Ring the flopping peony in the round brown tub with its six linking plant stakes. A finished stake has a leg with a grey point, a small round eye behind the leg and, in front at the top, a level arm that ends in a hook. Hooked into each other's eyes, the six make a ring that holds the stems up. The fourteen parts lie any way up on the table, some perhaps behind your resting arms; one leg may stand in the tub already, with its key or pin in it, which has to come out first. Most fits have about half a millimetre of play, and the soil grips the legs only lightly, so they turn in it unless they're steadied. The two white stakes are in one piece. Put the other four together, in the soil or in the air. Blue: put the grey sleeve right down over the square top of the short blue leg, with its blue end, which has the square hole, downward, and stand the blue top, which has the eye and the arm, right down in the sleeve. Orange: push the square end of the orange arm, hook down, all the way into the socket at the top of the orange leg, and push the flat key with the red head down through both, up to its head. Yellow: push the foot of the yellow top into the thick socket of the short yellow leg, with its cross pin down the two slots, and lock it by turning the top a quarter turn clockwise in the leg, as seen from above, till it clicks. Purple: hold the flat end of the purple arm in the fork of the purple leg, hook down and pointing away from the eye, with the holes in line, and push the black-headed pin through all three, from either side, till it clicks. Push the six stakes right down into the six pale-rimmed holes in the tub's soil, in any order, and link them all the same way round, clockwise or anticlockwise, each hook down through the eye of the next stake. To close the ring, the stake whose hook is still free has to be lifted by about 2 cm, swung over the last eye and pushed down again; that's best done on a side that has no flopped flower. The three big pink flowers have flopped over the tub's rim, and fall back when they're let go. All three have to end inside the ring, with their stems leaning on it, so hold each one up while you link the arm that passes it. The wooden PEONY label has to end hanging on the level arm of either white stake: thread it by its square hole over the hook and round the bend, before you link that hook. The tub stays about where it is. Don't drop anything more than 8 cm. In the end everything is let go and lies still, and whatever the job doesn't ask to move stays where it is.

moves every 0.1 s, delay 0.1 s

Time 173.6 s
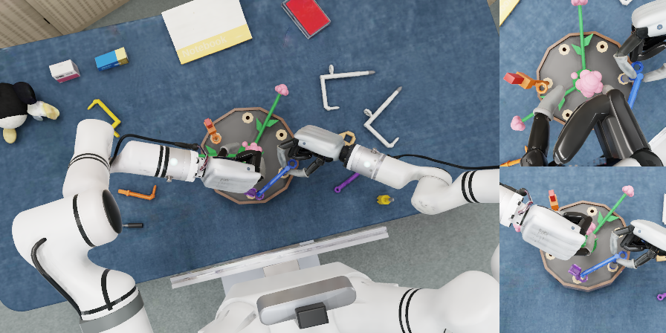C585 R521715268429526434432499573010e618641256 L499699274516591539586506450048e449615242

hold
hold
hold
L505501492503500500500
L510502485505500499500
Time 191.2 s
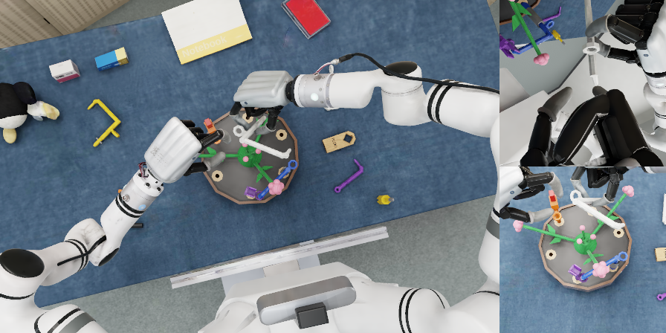C585 R502690286477562425410516540010e580597266 L489676274593536492532433567025e418632220

L505499503496498496500
L505499504494498495500
L506499504493498494500
L507498504493498494500
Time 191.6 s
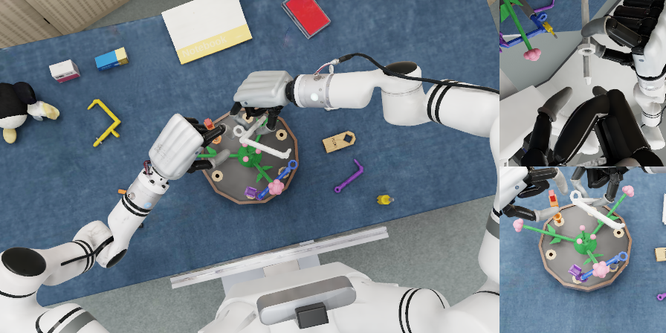C585 R502690286477562425410516540010e580597266 L490675275595530493525437573025e418633220

L505499503495499496500
L502500502
hold
hold
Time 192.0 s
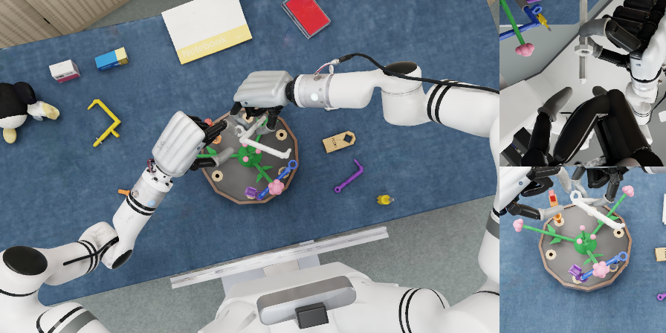C585 R502690286477562425410516540010e580597266 L492675276597525492522440577025e418633221

hold
L503501501
L505503502
L505504502
L505504502501500501500
L506504502
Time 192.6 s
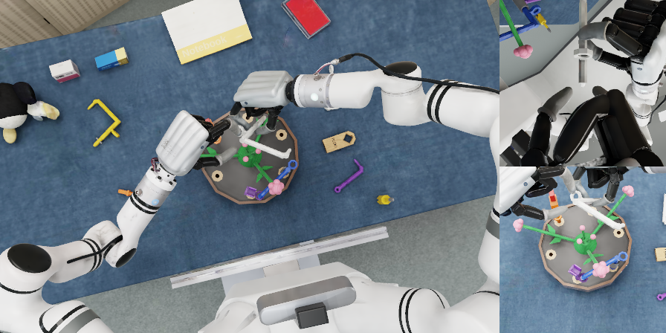C585 R502690286477562425410516540010e580597266 L493676277597525492522440577025e419634221

L505504501
L505505502
L505505503
L505504502
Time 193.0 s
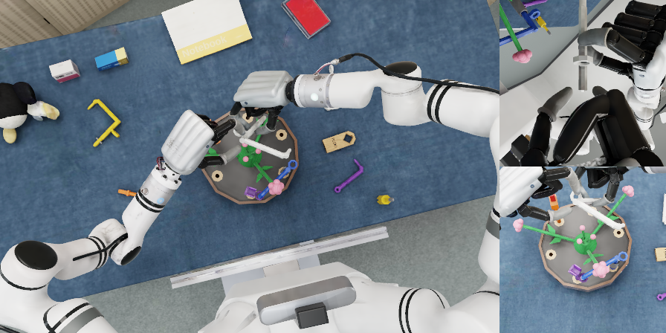C585 R502690286477562425410516540010e580597266 L496678278596525492522439576025e420636222

L504503501
L503503501
L502503502
L502502502
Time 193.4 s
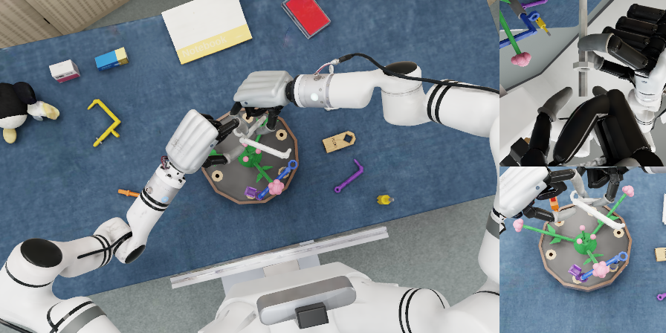C585 R502690286477562425410516540010e580597266 L497679278596525492522439576025e421638223

hold
hold
hold
hold
L500500500500500501477
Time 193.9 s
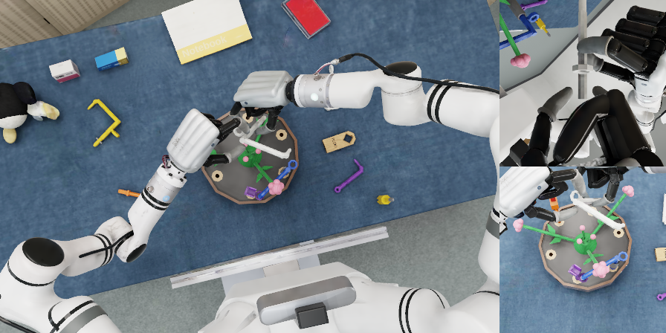C585 R502690286477562425410516540010e580597266 L497679279596525492522439576025e421638223

L500500500500500500477
L500500499500500500495
L500500499500500500495
L500500499500500500495
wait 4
R501499500500500500524
R501499500500500500524
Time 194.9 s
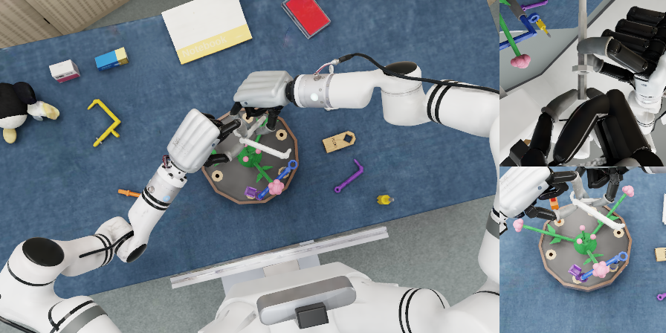C585 R502690286477562425410516540011e580597266 L497679279596526493522440576010e421638223

R500500500500500500513
R499500499500500500505
hold
hold
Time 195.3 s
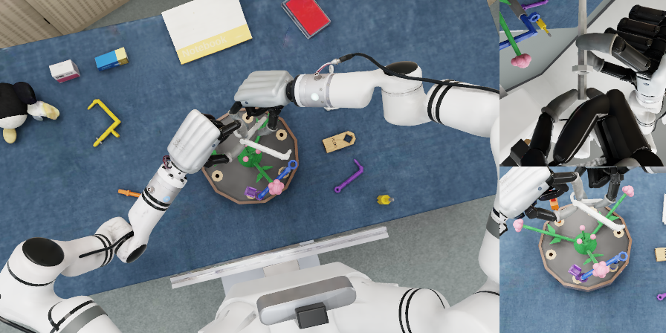C585 R502690286477562425410516540021e580597266 L498679278596526492522440576010e421638223

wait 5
R506489510
R511478519501501501500
R513476522503500501500
R521490515502502502500
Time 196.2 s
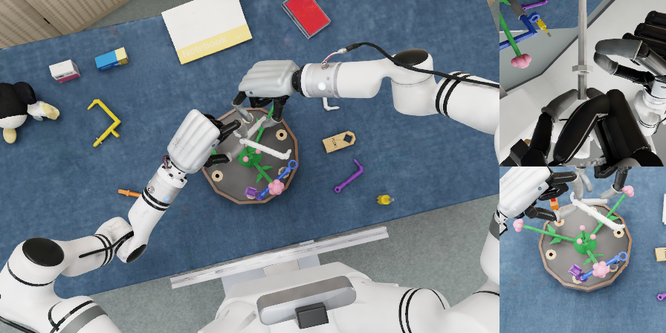C585 R504685290476562425410515541022e581595265 L498679278596526492522440576010e421638223

R530503512502503503500
R534508510500505504500
R532506509501504504500 L506497505496500503495
R533505509501504504500 L512493509492499506495
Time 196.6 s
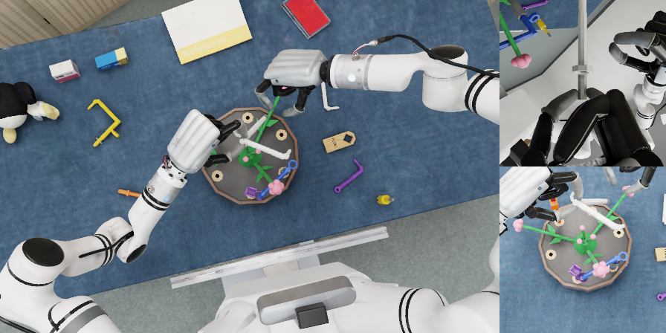C585 R516686295471563428411510545022e589596265 L498679279596527492523441577010e422636223

R532506509501505504500 L515491509490499507495
R533506508502505504500 L514492509490499507495
R534505507503505503500 L514493510490499507495
R534505506503505503500 L515493509490499507495
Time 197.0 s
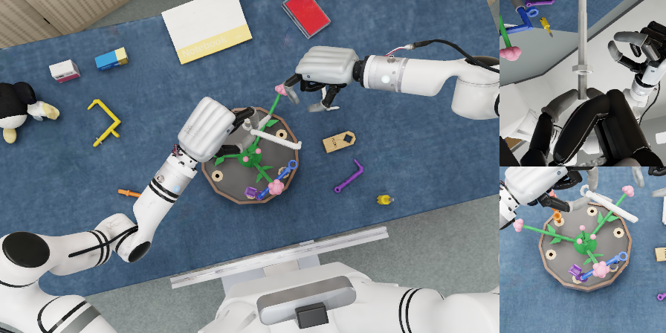C585 R530689299463564432414504551022e599599263 L503676283593534490526454585010e424623227

R533504505503506503500 L515495509490500507495
R534504504504506503500 L515497509490500507495
R534504504504506502500 L514498509490499507495
R534504504504506502500 L515504508490499507495
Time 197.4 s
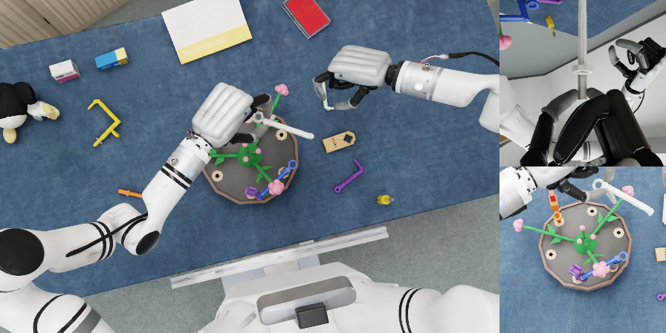C585 R544691301456566439418499557022e608602260 L509674287590542486529469591010e429610230

R534503504504506502500 L516510509490499507495
R534504504504506502500 L516513508490499507495
R520502503502503501500 L515520509490499507495
R506500501 L515528508489499507495
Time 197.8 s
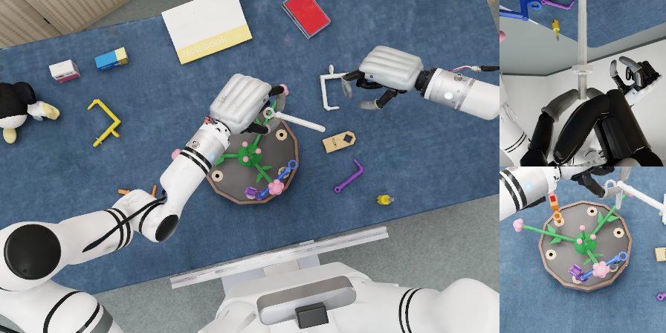C585 R557693303450568446423494564022e614604257 L515678291586548481529485594010e438602233

R498499499 L514528505490500506495
L514528505491500506495
L513529507491499507495
L512527505492500506495
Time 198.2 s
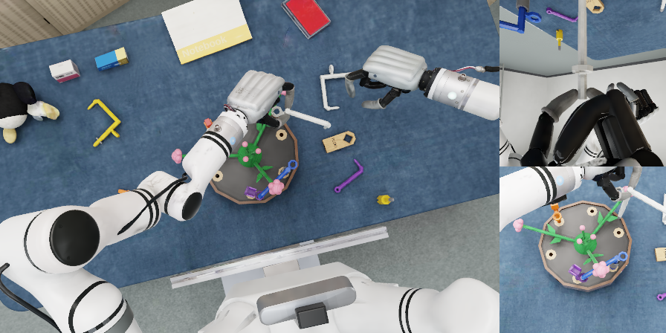C585 R558693303450568447423494564022e615605257 L520689295581553476529500596010e448602238

L510522503493500505495
L508518502494500504495
L507515502495500503495
L504511501496500502495
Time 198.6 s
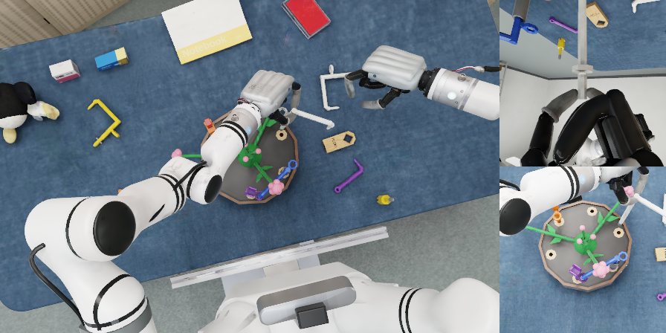C585 R558693303450568447423493564022e615605257 L524697297578556471528510595010e456604241

L504509500497500502495
L503508500497500502495
L503509500497500501495
L503509500497500501495
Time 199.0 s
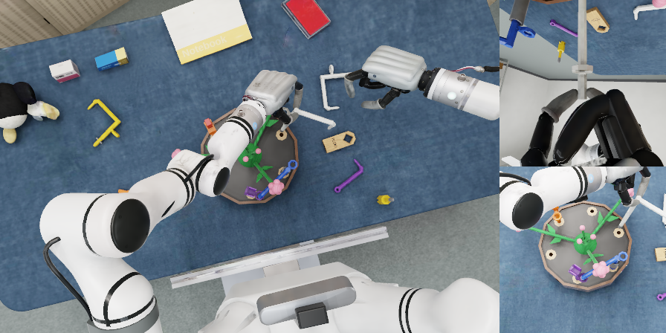C585 R558693303450568447423493564022e615605257 L526700298577557469527515595010e460605242

L504508500497500502495
L504508500498500502495
L502505500
L500503498
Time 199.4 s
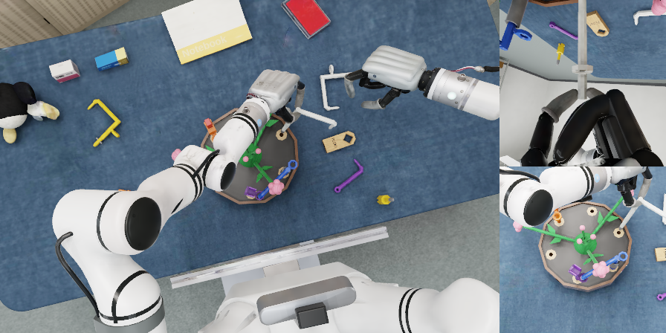C585 R558693303450568447423493564022e615605257 L527703298576557468527517595010e462606243

hold
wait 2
L496502495503500497495
L492502491505500494495
L491503491505500493495
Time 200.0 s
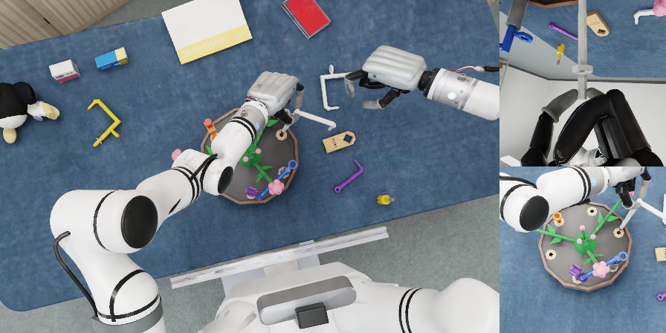C585 R558693303450568447423493564022e615605257 L526703297577556470527514595010e460607243

L496501496504500496495
L497501496503500497495
L497500495503501496495
L495502494503500496495
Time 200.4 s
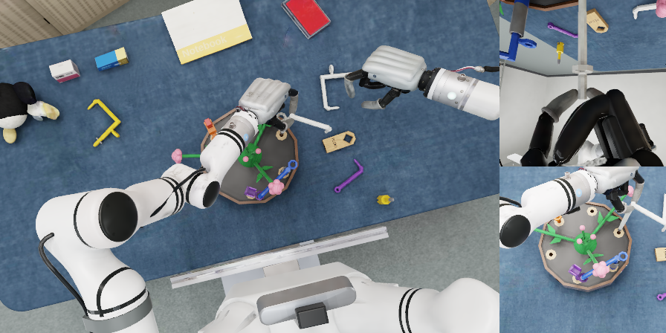C585 R558693303450568447423493564022e615605257 L523704295581553473528507596010e453612243

L496501494504500496495
L496501493504500496495
L497501496503500497495
L499501498
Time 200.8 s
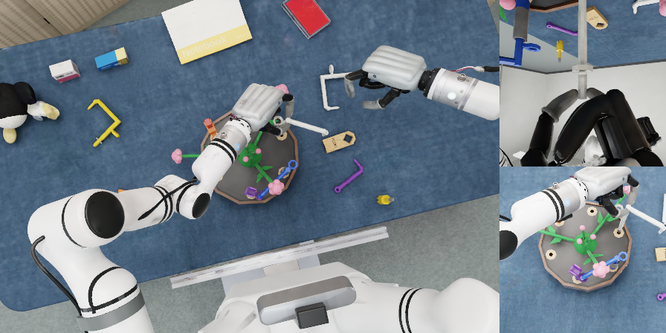C585 R558693303450568447423493564022e615605257 L521704293584549476528501596010e449617242

hold
hold
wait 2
L501502499
L501503499
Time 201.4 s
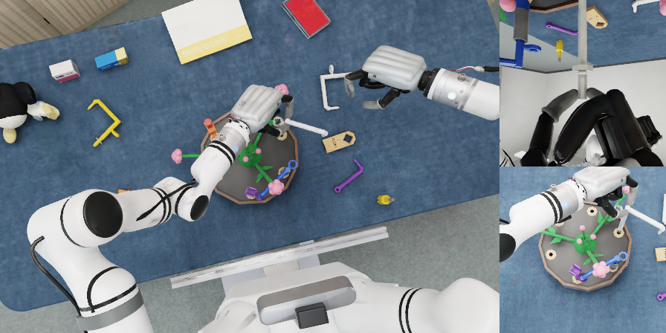C585 R558693303450568447423493564022e615605257 L521704293584549476528500596010e448618242

L500503499
L499503500
L499503501
L500503501
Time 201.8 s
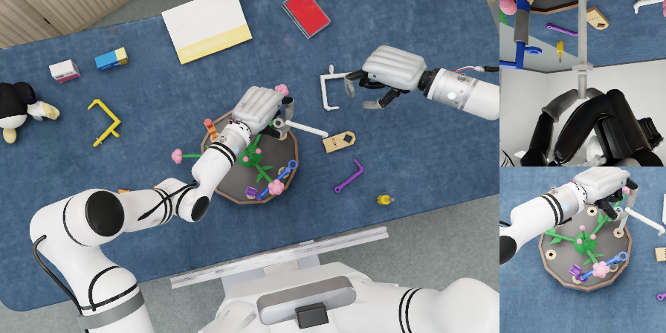C585 R558693303450568446423493564022e615605257 L522705292584549476528500596010e448619242

L500502500
L500502500
L499502501
L499503501
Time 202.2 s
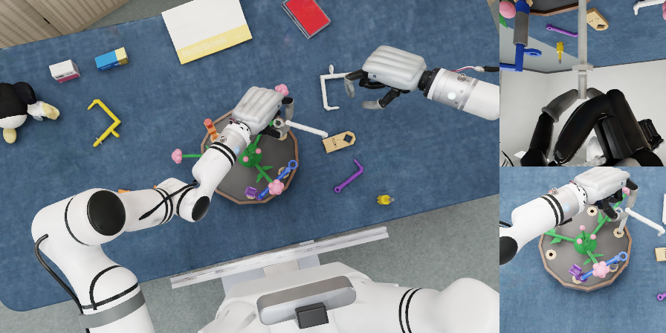C585 R558693303450568446423493564022e615605257 L522706292584549476528500596010e448620242

L500503500
L500503500
L500502500
L500502500
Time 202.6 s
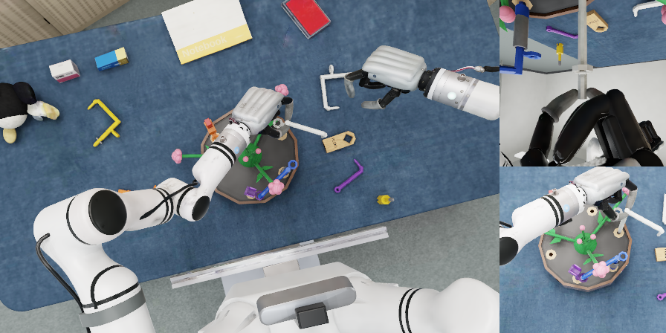C585 R558693303450568446423493564022e615605257 L522707293584549476528500596010e448621242

L500505500
L500507500
L500505500
L500505500
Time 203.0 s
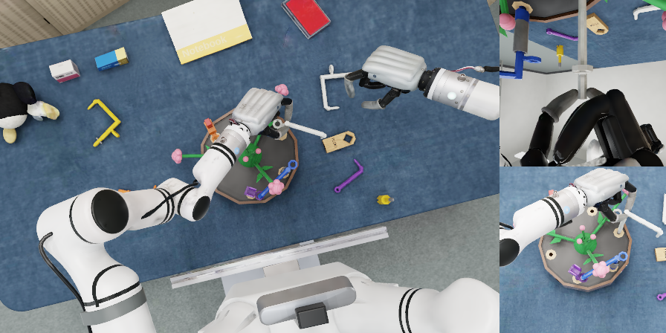C585 R558693303450568446423493564022e615605257 L522709292584549476528500596010e448623242

L500507500
L500506500
L500506500
L500506501
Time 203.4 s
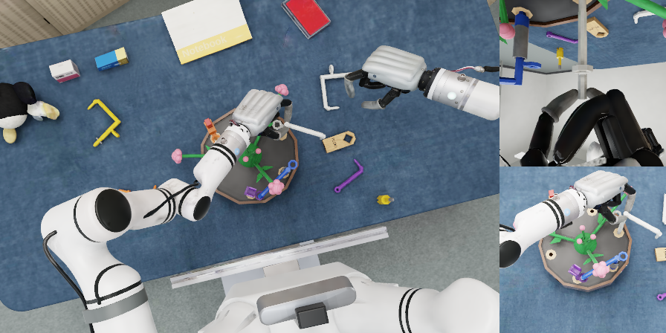C585 R558693303450568446423493564022e615605257 L522711292584549476528500596010e448625243

L500505500
L500506500
L500507500
L500506500
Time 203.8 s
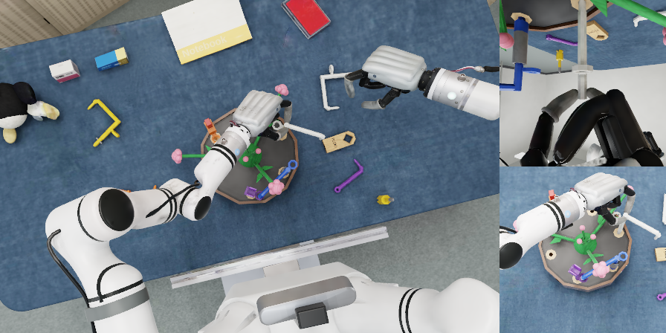C585 R558693303450568446423493564022e615605257 L522713293584549476528500596010e449627243

L500504500
L500504500
L500504500
L500503500
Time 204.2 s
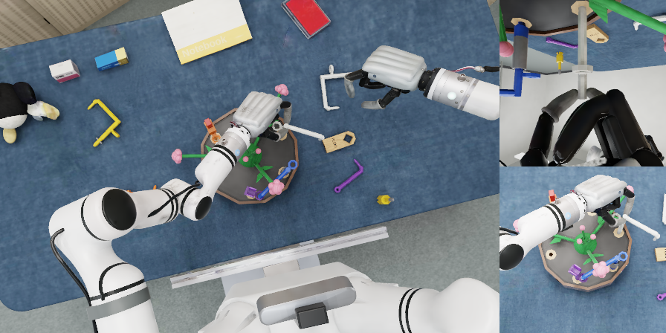C585 R558693303450568446423493564022e615605257 L522715292584549476528500596010e449629243

L500502500
L500503500
L500503500
L500500500
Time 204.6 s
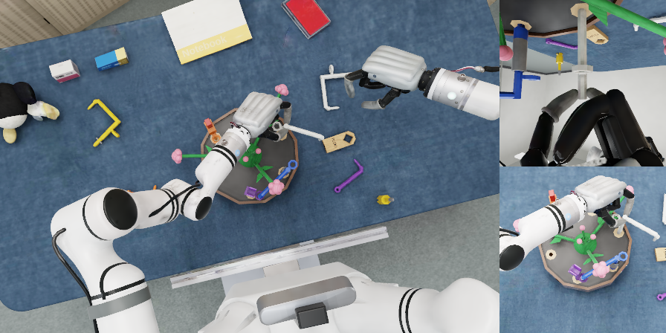C585 R558693303450568446423493564022e615605257 L522716293584549476528499596010e449629243

hold
hold
hold
hold
R500500500500500500530 L500501500500500500524
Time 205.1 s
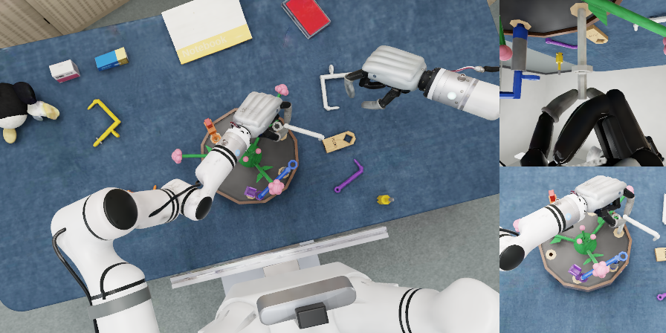C585 R558693303450568446423493564022e615605257 L522716293584549476528499596010e449629243

R500500500500500500530 L500501500500500500524
R500500500500500500515 L500500500500500500513
R500500500500500500505 L500500500500500500505
hold
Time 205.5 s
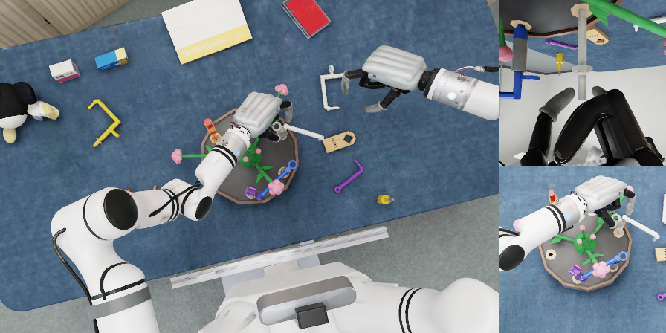C585 R558693303450568446423493564048e615605257 L522716292584549476528500596022e449629243

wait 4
R504512497505503494500 L497494501
R507525494510505488500 L494487502
R508530490509507487500 L488478503
R508530491509508487500 L485473502
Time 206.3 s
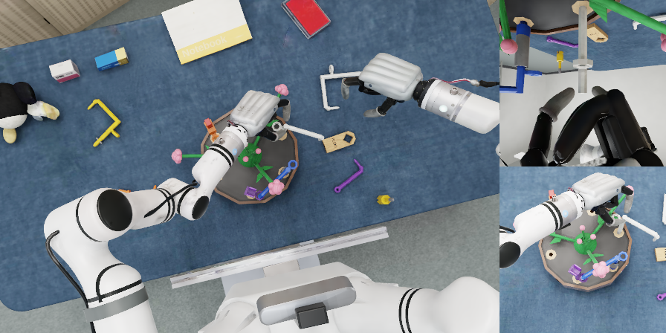C585 R559700301458580457424495565048e617605255 L520713293584549476528500596023e447626242

R507526492507507489500 L477475499502499500500
R504523491504507492500 L471480494
R504519493505506493500 L470484493502498501500
R503520493505506493500 L469485493503498501500
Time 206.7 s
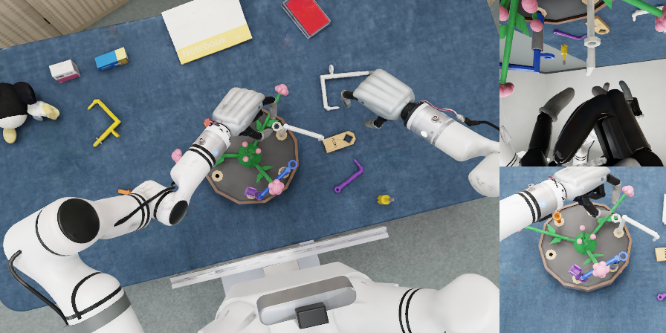C585 R563710299470591471429499570048e620609254 L510704291584549477527498596023e440617238

R504520494506505492500 L469485492502498500500
R504521492505505493500 L468487492502498501500
R505521493506505492500 L468490492502498501500
R505522493507506491500 L466494491502498501500
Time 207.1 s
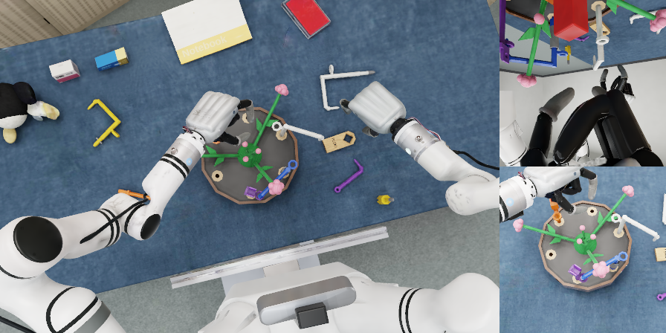C585 R565718297482597483433500574048e620619256 L498698288584551481524496597023e431612232

R504521492506506492500 L466497491502498501500
R504521492506505492500 L467501490502498500500
R505521493507505492500 L467506490502498501500
R505521493506505492500 L467508491502498501500
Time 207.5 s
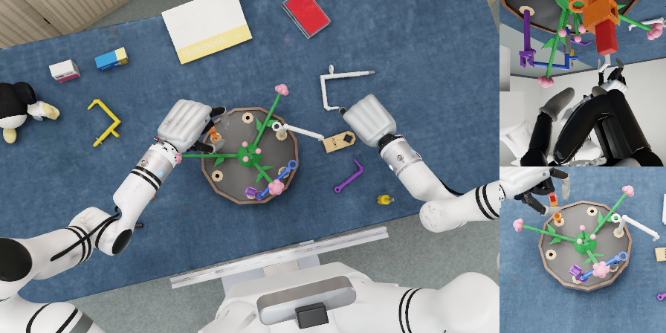C585 R567726295494600495438501578048e617634258 L484698284584552485522494597023e424611225

R505521494506505492500 L468507491502499501500
R505519495506504492500 L471508492502499501500
R504517495505503493500 L475507493502499501500e488509487
R503513496504503495500 L481506494e490508489
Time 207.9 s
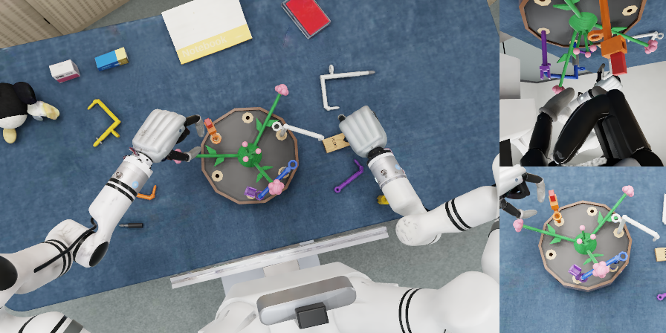C585 R569734293507600504442500581048e613649256 L472701280584553488520491598023e419613220

R503508497503502497500 L489503496501499500500
R504509497503502496500 L496500499
R504510498504502495500
R502511496503502496500
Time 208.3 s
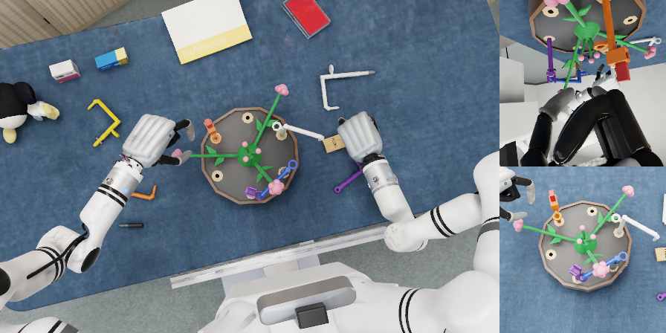C585 R570738292513599509444500583048e610657254 L468703279584554489519491598023e417615217

R503508497503502497500
R503507498502502497500
R503507498502501496500
R502508498503501496500
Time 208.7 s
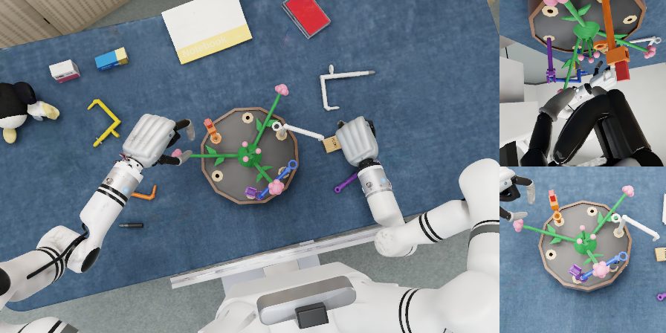C585 R570742291518597513446499584048e608663251 L468702279584553489519490598023e417615217

R502507498502502497500
R501503499
hold
hold
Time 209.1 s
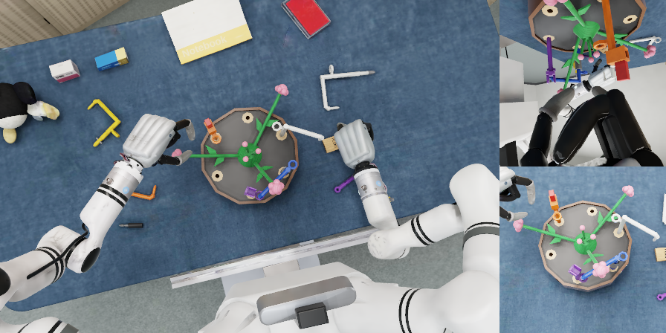C585 R571744290521597515447499585048e606666250 L468702279584553489519490598023e417615217

hold
R496503502
R492505503
R489505503
R490504503
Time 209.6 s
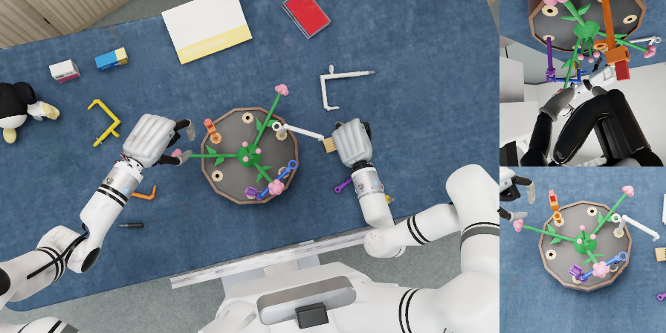C585 R569745291522596515448499585048e604667249 L468702279584553489519490598023e417615217

R491504502500499500500
R492504502
R493504502
R493504502
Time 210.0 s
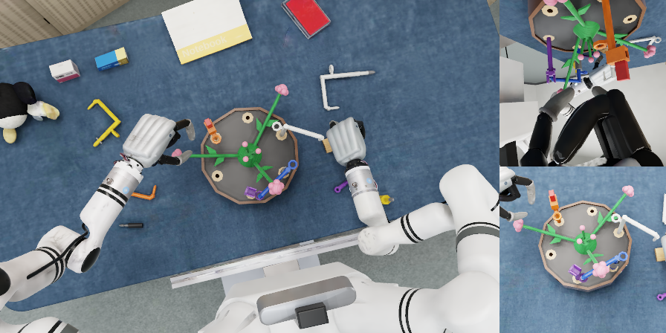C585 R566746292522596515447499585048e602668249 L468702279584553489519490598023e417615217

R494503501
R496501500
hold
hold
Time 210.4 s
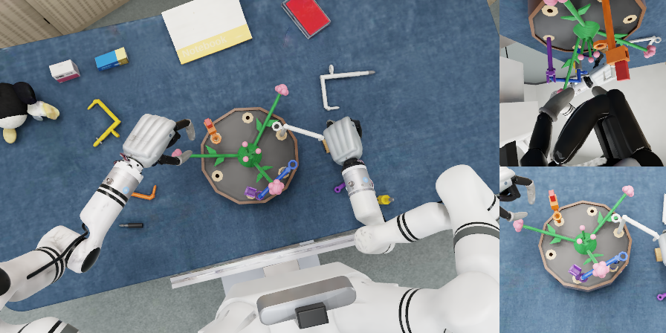C585 R565747293522596515447499585048e600669249 L468702279584553489519490598023e417615217

hold
R497503499
R495504497
R496504497
R496504498
R496505498
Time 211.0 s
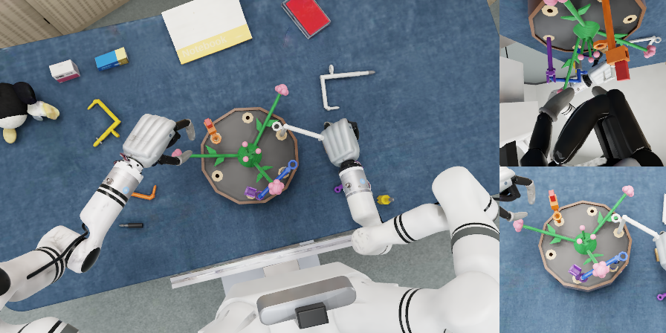C585 R563748292522596515447499585048e599670249 L468702279584553489519490598023e417615217

R496504497
R497503498
R498503498
R498503498
